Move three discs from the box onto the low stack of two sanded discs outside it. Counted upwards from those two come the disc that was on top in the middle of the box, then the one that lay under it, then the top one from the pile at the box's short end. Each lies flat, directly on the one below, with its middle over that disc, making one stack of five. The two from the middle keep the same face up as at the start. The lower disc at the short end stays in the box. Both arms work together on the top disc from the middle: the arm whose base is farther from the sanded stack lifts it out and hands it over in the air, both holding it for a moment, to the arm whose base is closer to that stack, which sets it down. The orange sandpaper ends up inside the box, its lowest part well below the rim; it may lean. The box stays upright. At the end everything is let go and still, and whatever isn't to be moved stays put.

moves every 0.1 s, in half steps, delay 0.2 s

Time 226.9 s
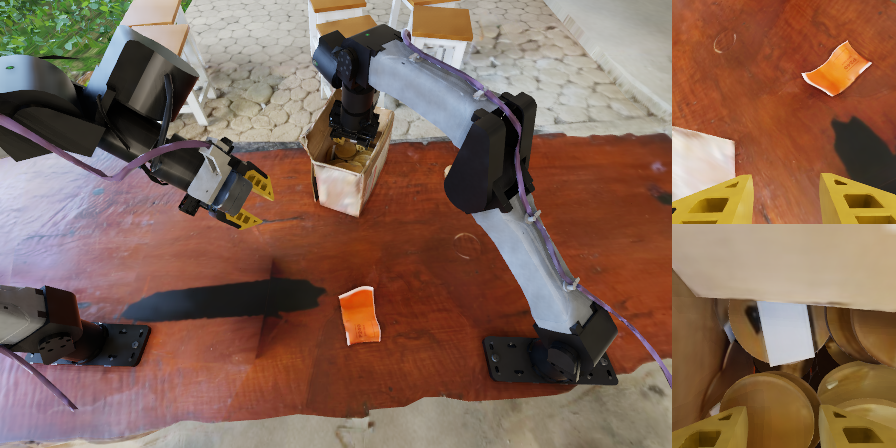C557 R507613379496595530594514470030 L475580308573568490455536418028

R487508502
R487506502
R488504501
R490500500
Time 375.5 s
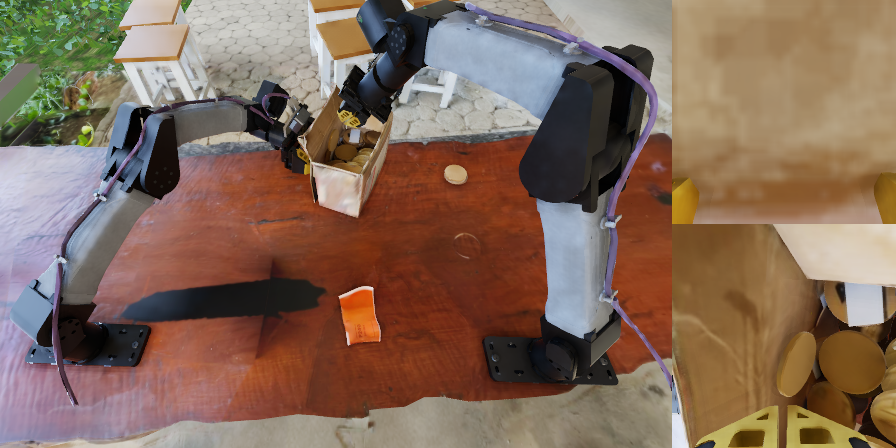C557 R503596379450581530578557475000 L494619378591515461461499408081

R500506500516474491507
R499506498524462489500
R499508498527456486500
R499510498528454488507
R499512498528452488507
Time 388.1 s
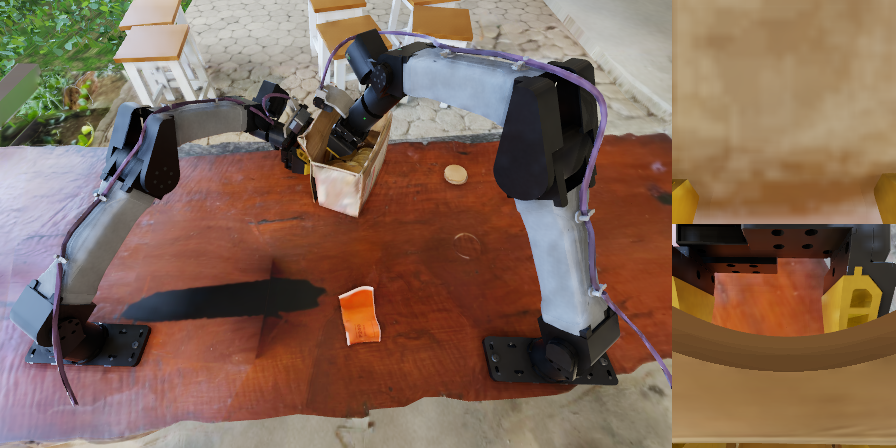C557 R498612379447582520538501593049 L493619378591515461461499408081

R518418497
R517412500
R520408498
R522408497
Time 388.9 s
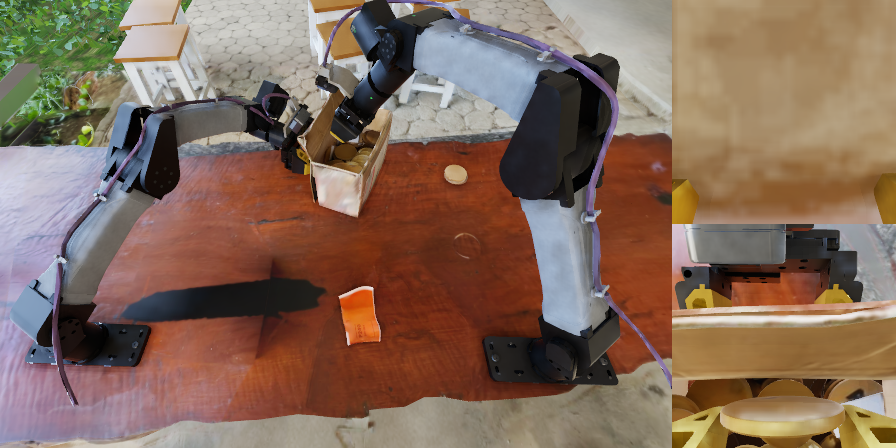C557 R501599378447582521538501593049 L493619378591515461461499408081

R523446487494504499500
R518472487492502498500
R516500489488502496500
R514506493489502498500
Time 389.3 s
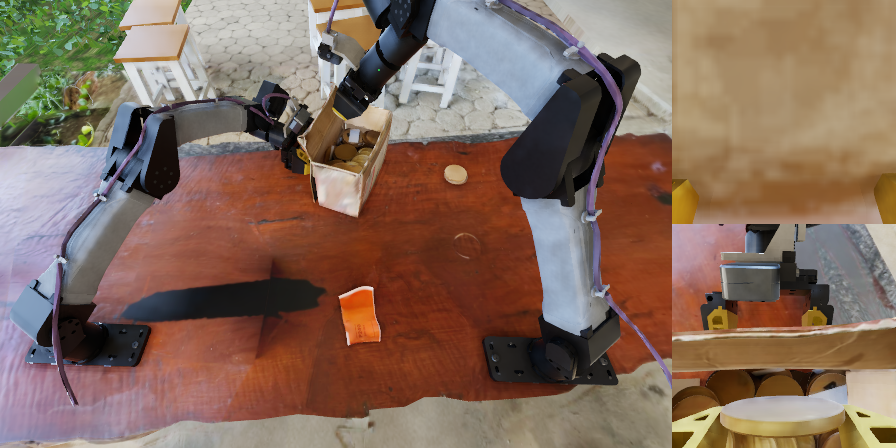C557 R502587378446580524538498593049 L493619378591515461461499408081

R511508498492502498500
R507510500492502498500
R506508501493502500500
R501508502
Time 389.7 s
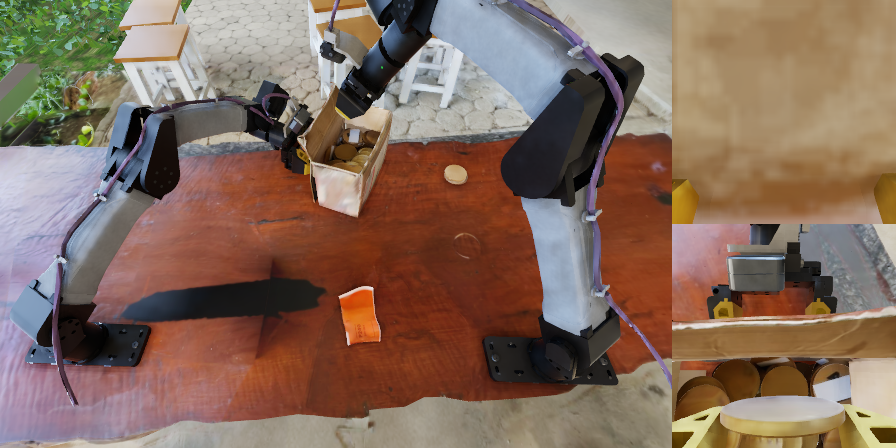C557 R504586377447582522538499592049 L493619378591515461461499408081

R499516498
R497514499
R497506499
hold
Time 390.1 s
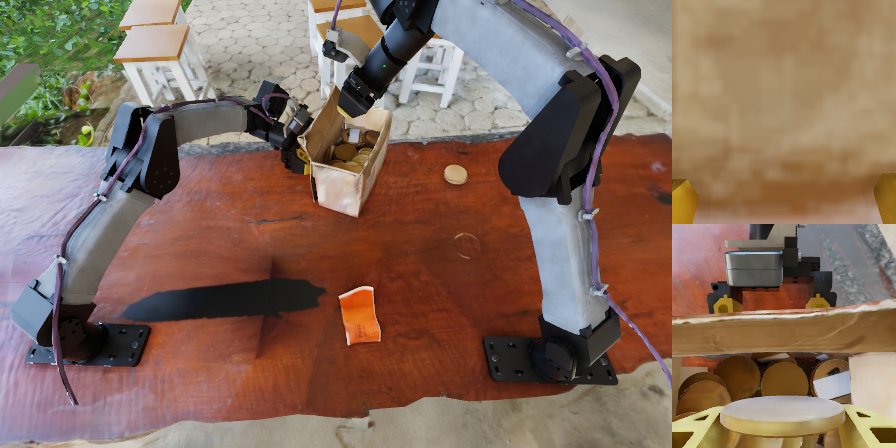C557 R504586377447582521538501592049 L493619378591515461461499408081

hold
hold
R520478494507510507500 L492500503
R540458487512518514500 L486500507
R544442486516520516500 L486500507
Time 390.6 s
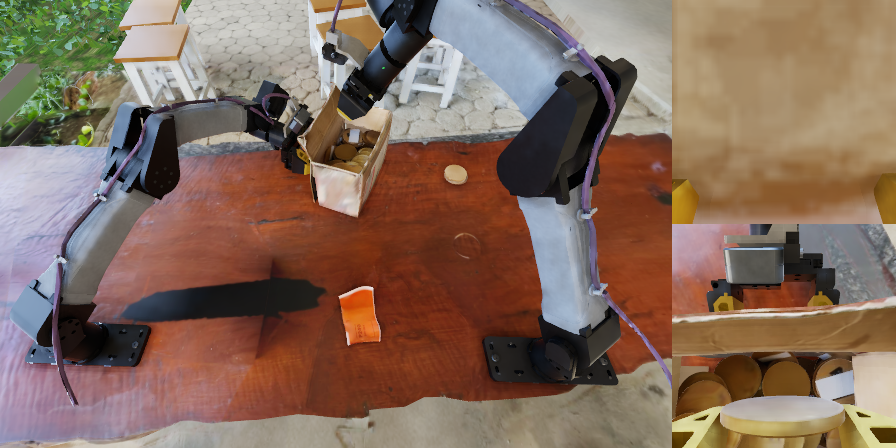C557 R504588376447583520539502592049 L493620377591515461461499408081

R550390499535524527500 L482498513
R554372504547528533500 L473508514500498500500
R544396504539522529500 L474518511
R549422507539526529500 L466518511495494503500
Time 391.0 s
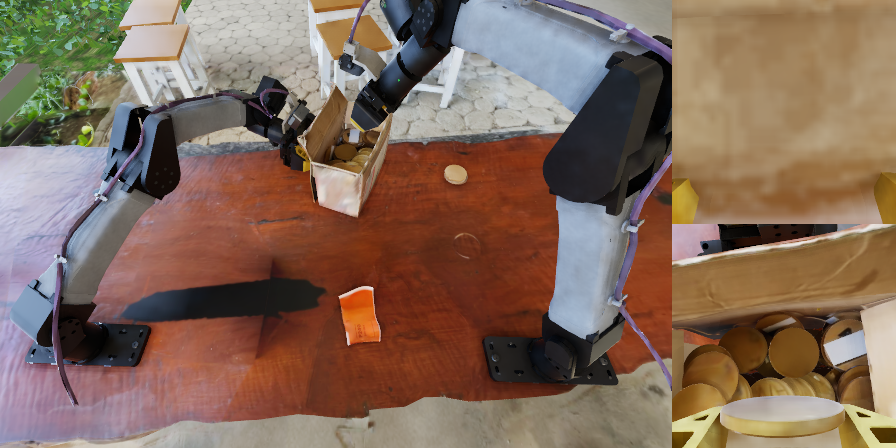C557 R513589371447582523547506588049 L493617378591516461460501408081

R555452509539528529500 L462512509497492502500
R552472498533524523500 L467510506497494502500
R551470504537526525500 L462474509504488499500
R548466513545526527500 L460434513517484496500
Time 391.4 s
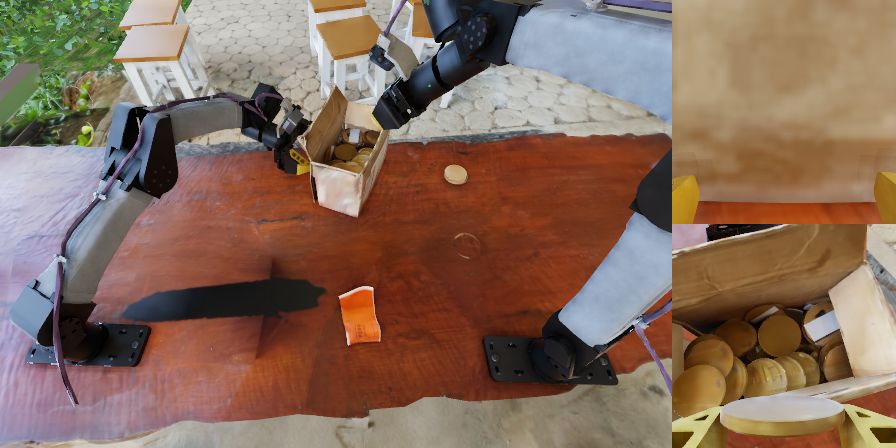C557 R522586367444575536557504582049 L488622377591516462462494408081

R545470508541524525500 L462428512517484496500
R545478513540524523500 L465418524524482496500
R546482517543526524500 L465426527523480498500
R541482513541522520500 L466446518517482500500
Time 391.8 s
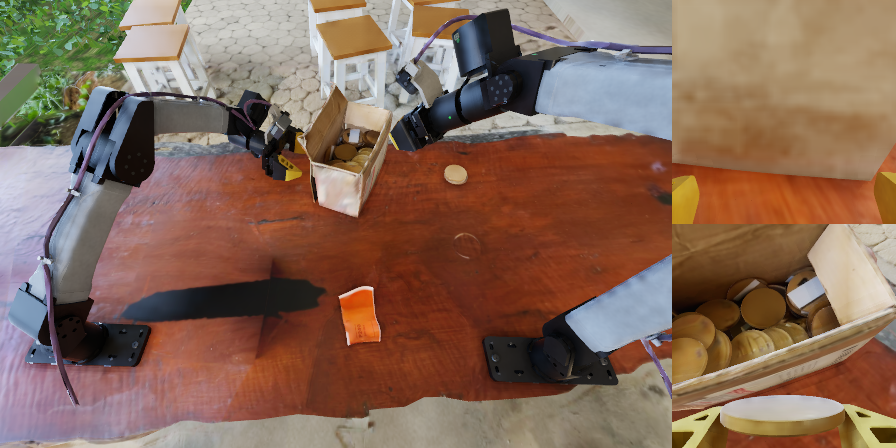C557 R531593364443568546566504575049 L482621375592517466467490406081

R541490513540522519500 L467444513517480503500
R537490518542522519500 L467438506518478505500
R533484516540520516500 L472440505518480505500
R534490518537520515500 L479424495526486506500
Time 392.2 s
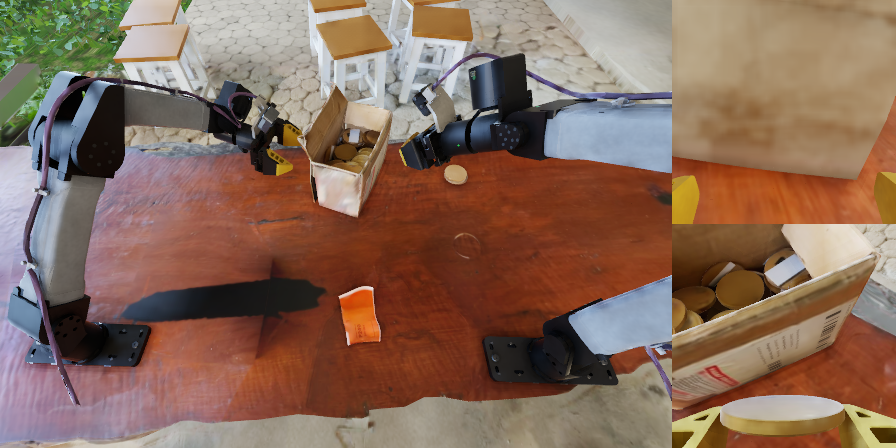C557 R537601362443561555572504570049 L476616373594519473474492404081

R534488521540520516500 L486418483530494508500
R531490517539518514500 L486428473527496511500
R533502516536518514500 L491432455526500513500
R531508517536518514500 L495442440523502516500
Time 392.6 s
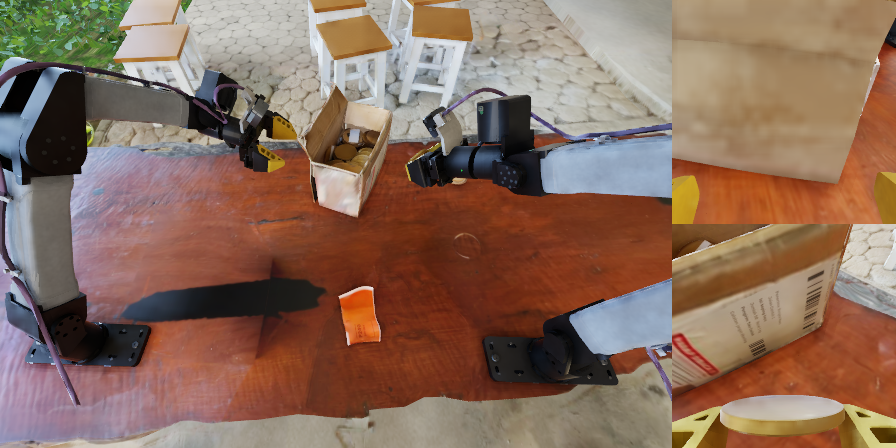C557 R541610360444555562576505565049 L473607370595523479478498402081

R531514517532518512500 L500454440520502515500
R531520513530518511500 L505454431521504517495
R530514516534518513500 L506454428523504518495
R529506517534518513500 L503458434521502517492
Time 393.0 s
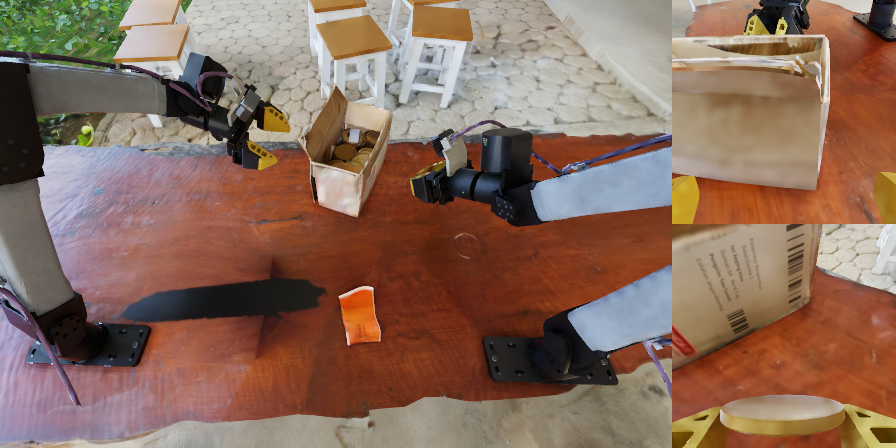C557 R545619359445550567579505561049 L472598362593529480477506403080

R524496517531516510500 L503456430524504517492
R518480522532512507500 L502460428524504517492
R513470523531510506500 L501466434524502517492
R513478518527508503500 L500468430524502517492
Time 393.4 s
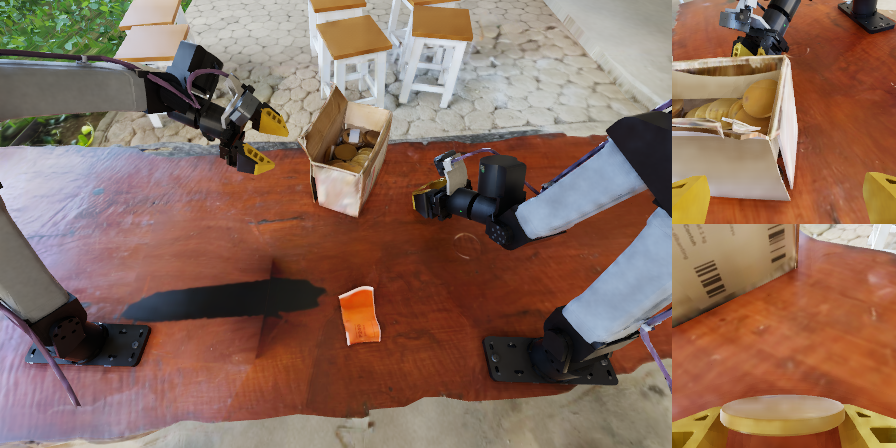C557 R548629358447546571582506557049 L473591351590537479473513405069

R512486511521508502500 L499468428525502519492
R511488509518508502500 L497472436523502518492
R513484508518508502500 L498472431524502517492
R513482508517508500500 L496476427523502518492
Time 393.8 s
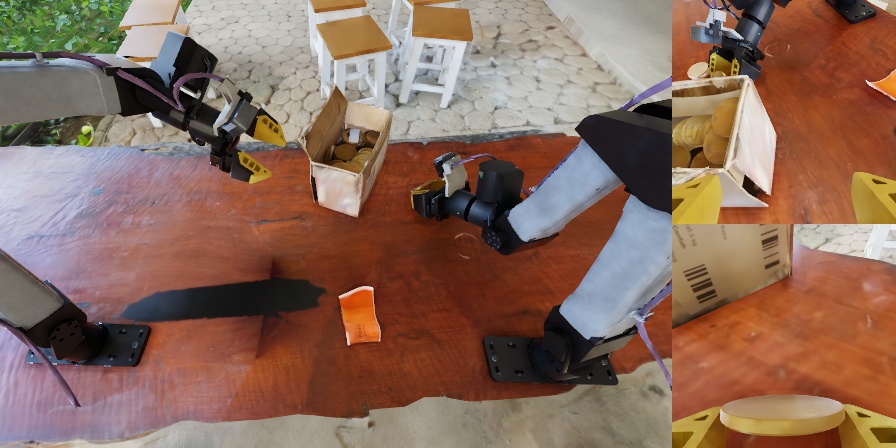C557 R548631360447542573582505557049 L474586339587545480469519407057

R513482505516508501500 L495482433521500517492
R514486503513508501500 L497482432524500517492
R514488503512508499500 L494486436524500517492
R513490501512508499500 L496490437523500518492
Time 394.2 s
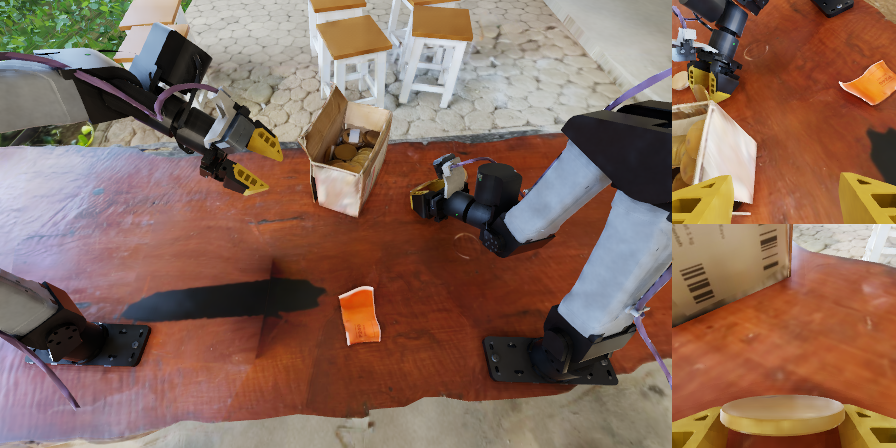C557 R548631360446539575582504557049 L475582327583553481463525411045

R514490500510508500500 L494492463517496515492
R514490500509508499500 L492496474516494513492
R514490500509508499500 L492500478515492511493
R516490499506508498500 L493498473514494510500
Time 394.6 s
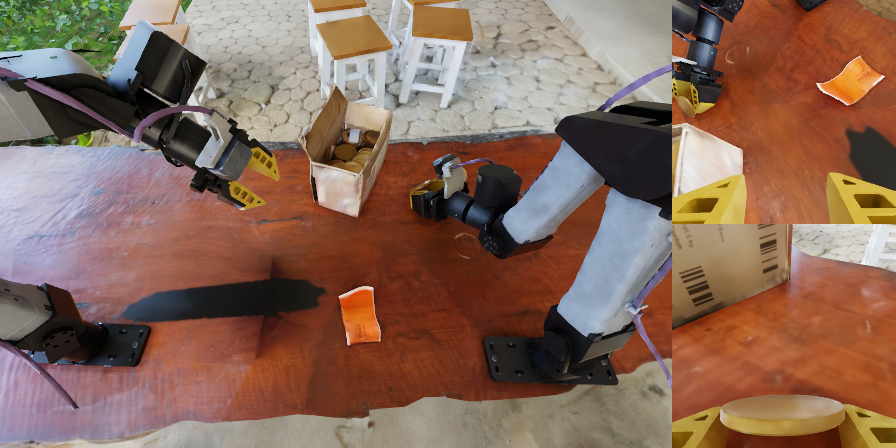C557 R548632361446538575582503557049 L475580316578560482458531415033

R516490499506508498500 L496492476513494508500
R513490501506508498500 L494490485512494506500
R511490502506506498500 L495492489512494506500
R507490503504504499500 L495490489511494505500
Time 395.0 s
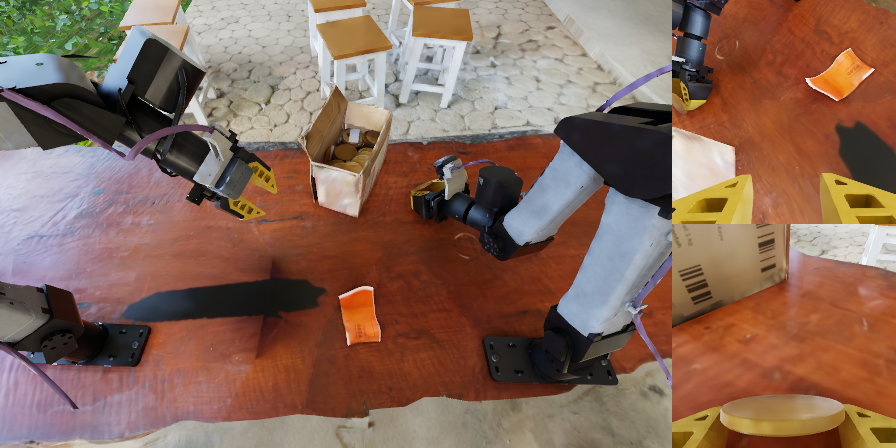C557 R549632360447537576583503556049 L475581311575564484455533417028

R502490503 L496488488511494505500
R501490504 L496486488511494502500
R499490503 L497488492511494502500
R497490502 L497488499508494502500
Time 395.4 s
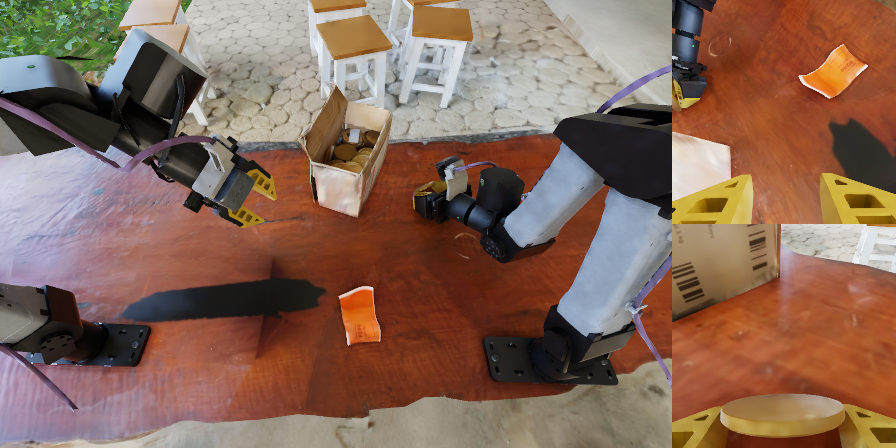C557 R550632360449537578584502554049 L475581309573567485453533418028

R497490502 L495490503507492500500
R496490501 L496490505506492498500
R496490501 L497488507506494498500
R496490501 L499486506506494498500
